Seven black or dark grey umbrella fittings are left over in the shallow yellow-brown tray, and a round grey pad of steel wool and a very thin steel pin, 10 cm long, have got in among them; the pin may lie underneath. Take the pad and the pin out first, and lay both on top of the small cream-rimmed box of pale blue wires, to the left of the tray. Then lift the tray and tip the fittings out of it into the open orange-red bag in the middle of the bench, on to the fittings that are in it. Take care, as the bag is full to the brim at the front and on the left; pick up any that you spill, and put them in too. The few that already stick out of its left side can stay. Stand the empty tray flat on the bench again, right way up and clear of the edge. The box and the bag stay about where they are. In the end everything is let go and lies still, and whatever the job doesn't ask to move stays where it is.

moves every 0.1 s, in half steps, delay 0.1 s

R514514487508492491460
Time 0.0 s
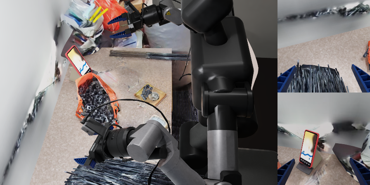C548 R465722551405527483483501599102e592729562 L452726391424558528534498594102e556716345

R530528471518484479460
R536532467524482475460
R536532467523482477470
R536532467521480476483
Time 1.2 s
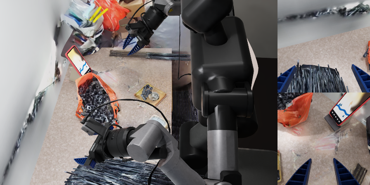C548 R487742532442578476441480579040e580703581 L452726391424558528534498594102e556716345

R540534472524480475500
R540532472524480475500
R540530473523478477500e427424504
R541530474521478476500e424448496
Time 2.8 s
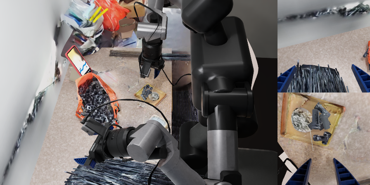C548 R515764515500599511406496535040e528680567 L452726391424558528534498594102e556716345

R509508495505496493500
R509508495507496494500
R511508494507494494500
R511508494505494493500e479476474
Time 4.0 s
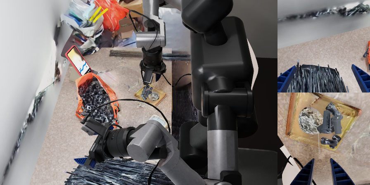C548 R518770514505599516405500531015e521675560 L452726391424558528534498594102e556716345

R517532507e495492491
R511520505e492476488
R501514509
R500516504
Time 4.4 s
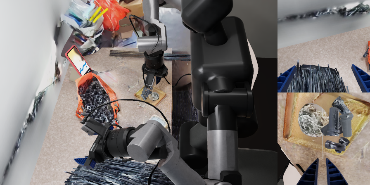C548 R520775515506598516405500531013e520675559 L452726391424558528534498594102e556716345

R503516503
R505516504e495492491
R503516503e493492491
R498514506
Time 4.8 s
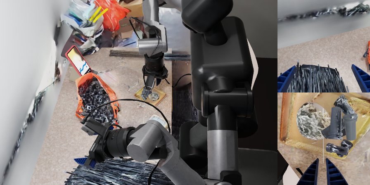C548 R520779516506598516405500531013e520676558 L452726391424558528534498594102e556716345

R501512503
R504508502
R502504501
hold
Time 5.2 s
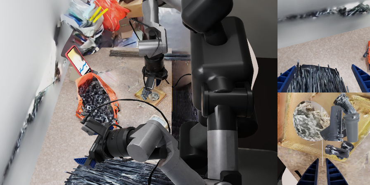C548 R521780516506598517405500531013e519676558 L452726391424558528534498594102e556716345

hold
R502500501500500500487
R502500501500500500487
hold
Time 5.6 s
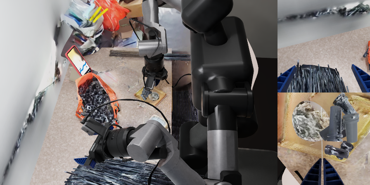C548 R520780516506598517405500532001e520676558 L452726391424558528534498594102e556716345

hold
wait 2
R507500520
R515500541
R519500552
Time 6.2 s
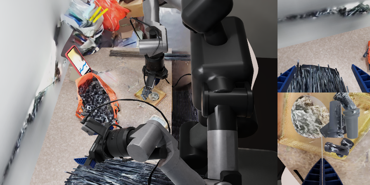C548 R522780520505598517405500531001e522675561 L452726391424558528534498594102e556716345

R520498550
R514478519500504500500
R510460487e505488504
R497452451499502502500e478486475
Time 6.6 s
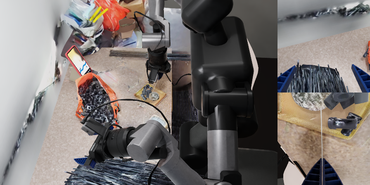C548 R525776525506598517406500533001e526672565 L452726391424558528534498594102e556716345

R497452431497504501500
R492470453
R492490483
hold
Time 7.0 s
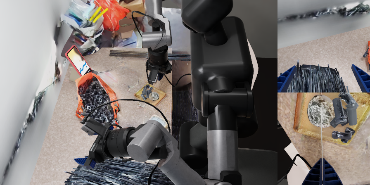C548 R525770516507599516406501535001e522670559 L452726391424558528534498594102e556716345

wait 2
R498496469
R500494439502502501500
R497494425500502500500
R496498453e471480446
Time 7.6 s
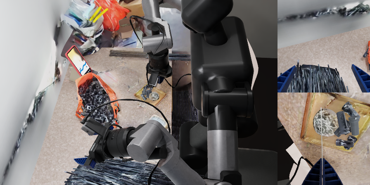C548 R526769506507598516407501537001e516671552 L452726391424558528534498594102e556716345

R495500455499502502500e474474443
R496498444
R498498428500502500500
R497500446
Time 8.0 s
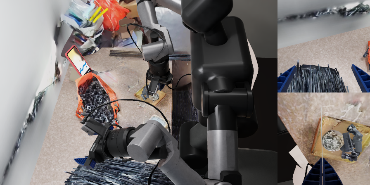C548 R526769495508598516408501539001e510669539 L452726391424558528534498594102e556716345

R497500446e486486440
R499500436499502502500e486482427
R496500429499504502500
R498500449
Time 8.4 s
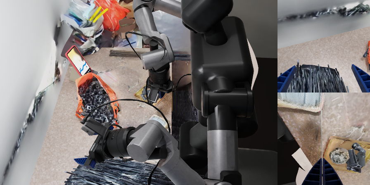C548 R526769483508598516409501541001e507668526 L452726391424558528534498594102e556716345

R497498446
R499498436499502502500e498494434
R500500424499504502500e502492425
R496500448
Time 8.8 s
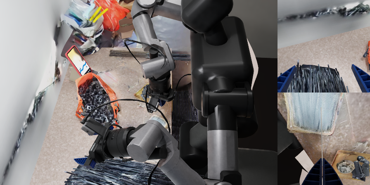C548 R526769470508598515410501543001e506668514 L452726391424558528534498594102e556716345

R497502446
R499502441500504500500
R501500442
R498500454
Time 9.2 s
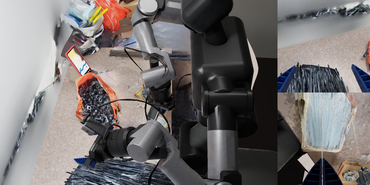C548 R526769460508598515411501545001e507669504 L452726391424558528534498594102e556716345

R497500471
R498510484499502502500
R499518491e504500486
R501522494
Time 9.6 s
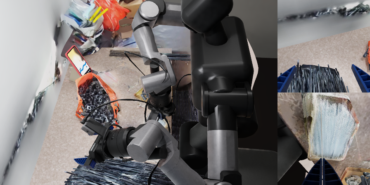C548 R526771455508599515411500545001e508671499 L452726391424558528534498594102e556716345

R498518495
R498514495500502500500
R500514496
R501516494
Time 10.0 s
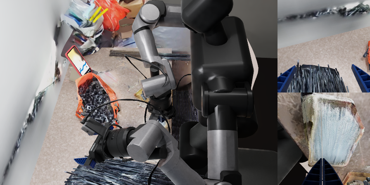C548 R526775454508599515411500546001e508672497 L452726391424558528534498594102e556716345

R502514494
R501508498
R498504499
hold
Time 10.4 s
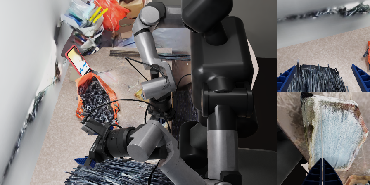C548 R526776454508599515411500546001e508673497 L452726391424558528534498594102e556716345

hold
hold
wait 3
R500496500498500499540
R500492500500500500540
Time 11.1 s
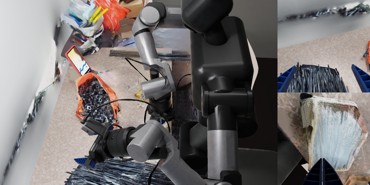C548 R526776454508599515411500546011e508672497 L452726391424558528534498594102e556716345

R500464504498490499540
R498436510496480500530
R491450527496472500517
R490478544496466500507
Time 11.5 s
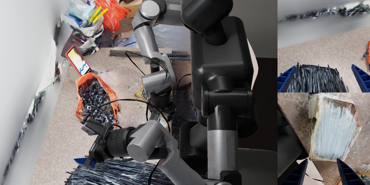C548 R525767457506599513405502531060e508668503 L452726391424558528534498594102e556716345

R491492553496466500500
R492494555494466499500
R492494555494466499500
R494494556496466498500
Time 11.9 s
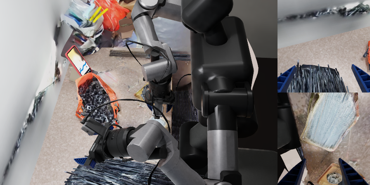C548 R522766467503599510400502507061e507665513 L452726391424558528534498594102e556716345

R494496554496466498500
R493498553496466500500
R494500554496468500500
R494502554494468498500
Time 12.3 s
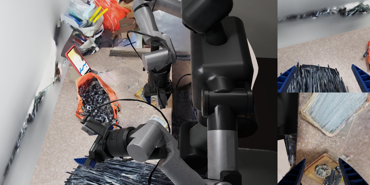C548 R520766477500600508402502481061e508663526 L452726391424558528534498594102e556716345

R494502554494466498500
R493504553496468498500
R494504550496470498500
R495504542496476500500
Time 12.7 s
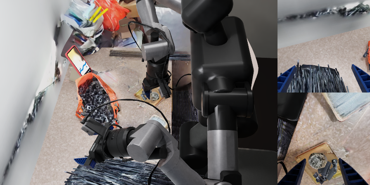C548 R518767489500600504411501454061e512663540 L452726391424558528534498594102e556716345

R499504534496482498500
R500502520498490499500e511514531
R497502516498492499500e510514528
R500500515498488499500
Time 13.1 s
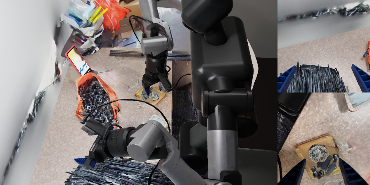C548 R518767493500600502416501446061e515664547 L452726391424558528534498594102e556716345

R499500517498492499500
R500502515498492499500
R497502516500492500500
R500502515500490500500
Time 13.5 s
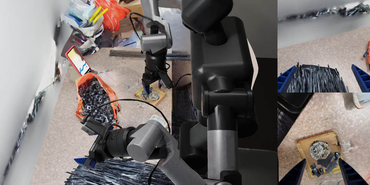C548 R517767496500600501419501441061e517664551 L452726391424558528534498594102e556716345

R499500513498492499500e511512524
R501500507e509512519
hold
hold
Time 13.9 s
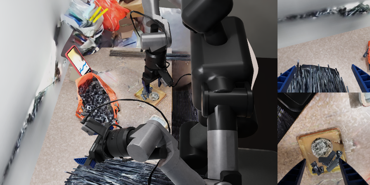C548 R517768497501600500422501438061e518666553 L452726391424558528534498594102e556716345

hold
R500520500499494502500
R502538501499488502500
R511542500502488496500
R507534499501492498500
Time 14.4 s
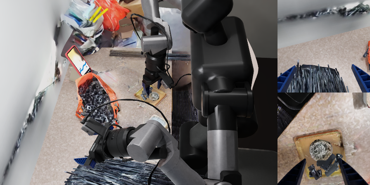C548 R517773497500600500426500433061e517669553 L452726391424558528534498594102e556716345

R503518499e498530504
R504516502e501530507
R501516498
R502516501
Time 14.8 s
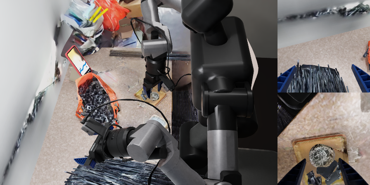C548 R517777497499600500427500432061e516674553 L452726391424558528534498594102e556716345

R502516501
R502516501
R502516501
R502514501e501522503
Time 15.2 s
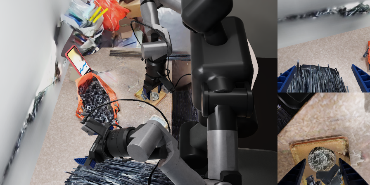C548 R517780497499600500427500432061e516676553 L452726391424558528534498594102e556716345

R501508498e501518503
hold
hold
hold
